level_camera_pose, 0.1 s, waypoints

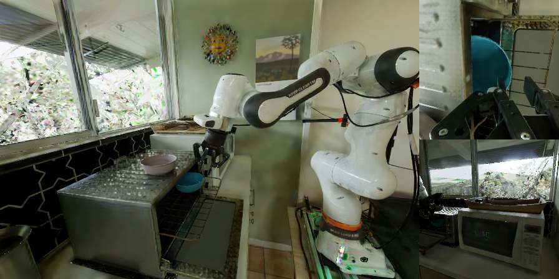R -26 246 566, -32 95 8, 92 33 -24, 32. Camera 476, -1 22 97, 100 4 0
R493561391468595508592533476032

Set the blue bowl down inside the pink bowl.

R493561391468595508591533476032
